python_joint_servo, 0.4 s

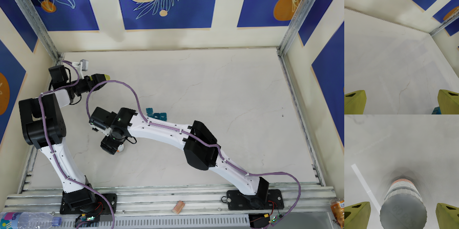R joints 68 142 132 -59 3 7, 226 217 74, 19 32 -93, 87 -49 0, 64. L joints 15 116 69 10 64 -11, 489 274 132, 56 -78 -27, -46 -57 68, 69. Camera -178 -11 956, 50 0 -86, -2 -100 -2
right.servo_j([1.189, 2.471, 2.302, -1.024, 0.050, 0.119])
right.gripper.move(0.064)
left.servo_j([0.261, 2.023, 1.204, 0.182, 1.125, -0.190])
left.gripper.move(0.069)

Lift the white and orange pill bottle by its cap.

right.servo_j([1.190, 2.474, 2.309, -1.016, 0.055, 0.119])
right.gripper.move(0.040)
left.gripper.move(0.070)
